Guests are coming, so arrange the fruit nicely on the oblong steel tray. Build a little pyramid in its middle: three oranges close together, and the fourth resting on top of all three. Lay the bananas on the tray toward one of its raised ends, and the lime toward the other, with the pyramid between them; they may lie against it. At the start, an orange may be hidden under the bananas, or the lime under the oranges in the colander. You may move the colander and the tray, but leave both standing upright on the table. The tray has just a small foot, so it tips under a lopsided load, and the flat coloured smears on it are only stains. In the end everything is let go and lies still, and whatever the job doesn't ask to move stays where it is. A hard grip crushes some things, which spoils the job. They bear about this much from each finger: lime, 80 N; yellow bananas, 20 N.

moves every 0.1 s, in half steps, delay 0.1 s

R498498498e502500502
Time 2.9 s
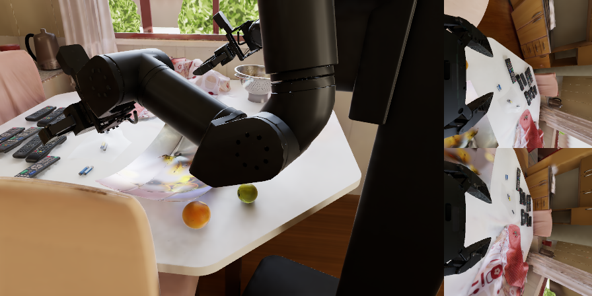C529 R468588541418554517520500598095e580552471 L403590422434556550561501579095e516553345

R491494495500498502500e505498509
R482490488502494502500e513494520
R477488481502490502500e519492532
R474488471503488504500e524488541
R475490465502486502500e531482546
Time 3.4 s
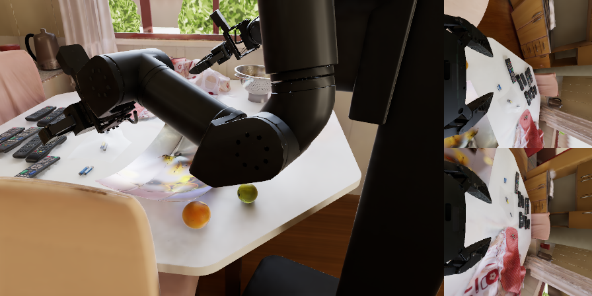C529 R463585537415552512515501599095e583550476 L403590422434556550561501579095e516553345

R477498453500484500500e532478554
R480504446498484498500e535472562
R491516437495484495500e536466566
R505528433495484491500e536460568
R520540428492486485500e536454570
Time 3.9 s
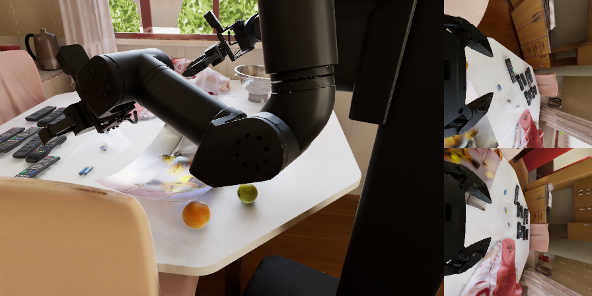C529 R459586522415553499502506600095e591542491 L403590422434556550561501579095e516553345

R539552430489488481500e534448570
R556562436488490475500e532442568
R574570441488492471500e528438567
R592574451489496467500e525434563
R608576461491500463500e521430560
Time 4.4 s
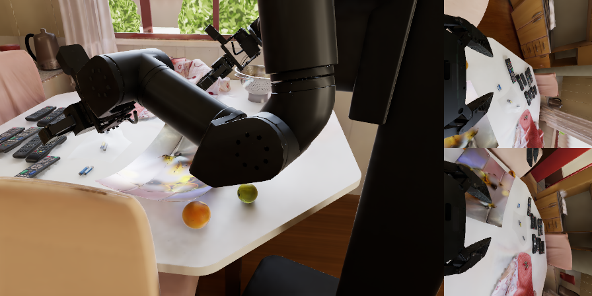C529 R473601505429569486499519598095e598529507 L403590422434556550561501579095e516553345

R619574469493502463500e516430554
R624568480495504462500e513432549
R632562489494506460500e508434543
R627550498497506462500e505438538
R620540505499506466500e502444532
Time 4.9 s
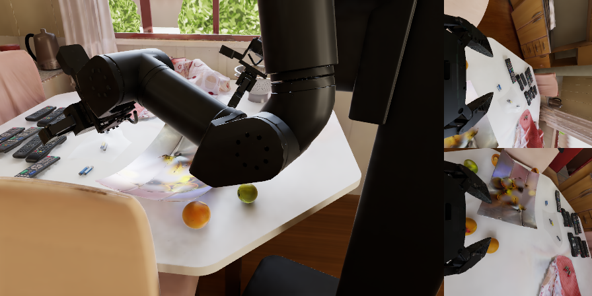C529 R504617500454587484512524596095e601513518 L403590422434556550561501579095e516553345

R606530509500506470500e502452526
R590522509500506474500e499460520
R568514509501504480500e500470514
R542508508503502490500e499482508
R515502506e501492504
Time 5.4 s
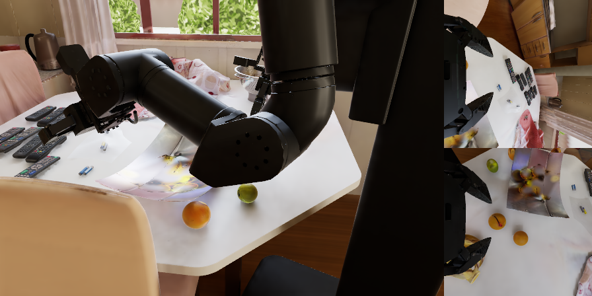C529 R523622501471595486521521596095e601504523 L403590422434556550561501579095e516553345

R506502499
hold
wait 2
R502500500500500498493 L505512491494506497493
R502500500500500498493 L508524483487510496493
R498500500500500500494 L512538470477518493494
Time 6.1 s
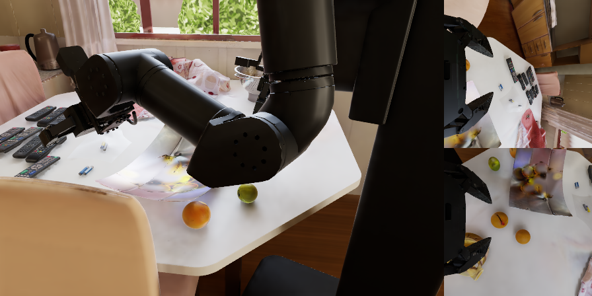C529 R524622501472595486521520596091e601504523 L404593420437559550564504577092e512552342

L519552463470524488500e435478439
R497518494 L518560453464528487500e422468434
R494536489 L519566447462532487500
R487552482 L521568449462532485500
R481560482 L521570447460532486500
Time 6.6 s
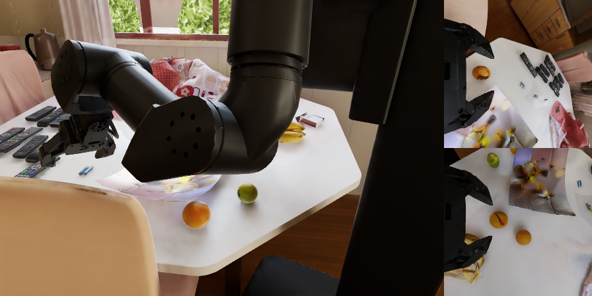C529 R523629500473595486521520596088e600510521 L411609409458581542582514555088e497545330

R480552485 L518558453464528489500
R482544486 L514552458468524490500
R485534492 L510538472479518491500
R489526493 L505524479485512494500
R494514497500500500460 L501510490492506499500
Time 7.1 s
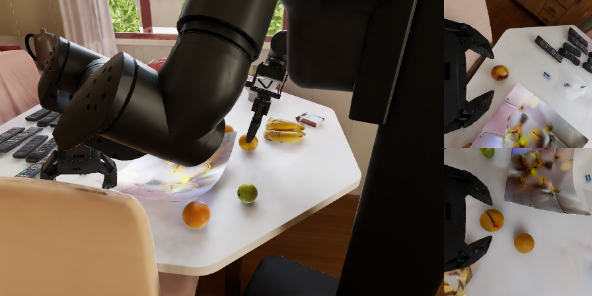C529 R520640498472595486521520596088e597520516 L415621400473592528593517534088e483538326

R498504498500500500460 L499504496
R500500498500500500460
R500500500500500500460
R500500500500500500460
R500500500500500500460
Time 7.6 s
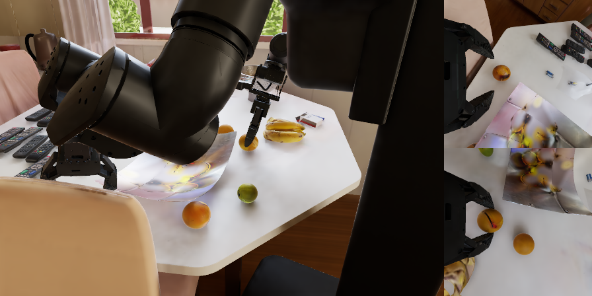C529 R519640498472595486521520596069e597520516 L415622400473592527593517533088e482538326

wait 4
R500476500
R500454500
R501418504500492500490
R503394506500484500490
R477390495502478502490
